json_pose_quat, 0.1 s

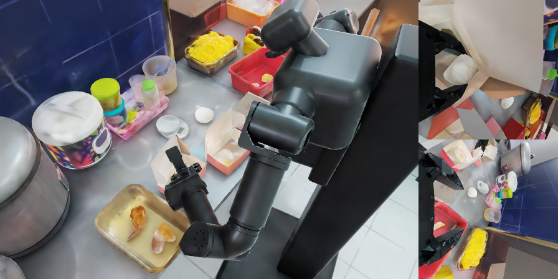R 273 -442 302, 77 32 -56, 39 -92 2, 103. L 351 118 29, 41 -53 -74, -59 -78 23, 78. Camera -77 706 1132, 30 -55 -78, -88 -47 0
{"right": {"position": [0.273, -0.442, 0.302], "rotation": [0.088, -0.863, -0.181, -0.463], "gripper": 0.103}, "left": {"position": [0.351, 0.118, 0.029], "rotation": [0.213, 0.897, -0.259, 0.288], "gripper": 0.078}}

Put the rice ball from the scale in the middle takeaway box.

{"left": {"position": [0.352, 0.116, 0.028], "rotation": [0.215, 0.896, -0.259, 0.289], "gripper": 0.074}}
